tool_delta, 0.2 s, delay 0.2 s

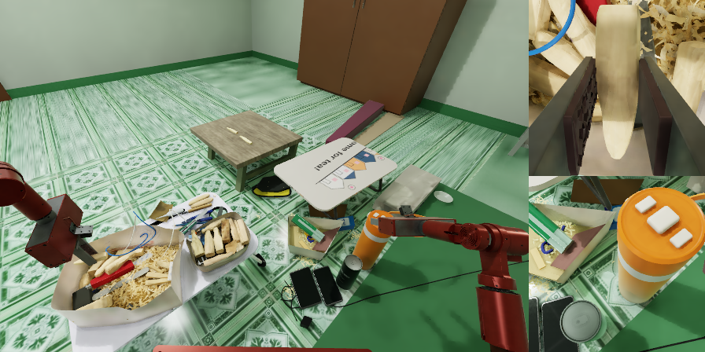R 409 586 482, 0 71 71, 100 -1 1, 94. L -474 578 345, 11 99 2, 40 -2 -92, 20. Base. Camera 737, 0 64 77, 100 -1 0

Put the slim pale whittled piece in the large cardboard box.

R500500500500500500500 L552553550498497491485 B500500499
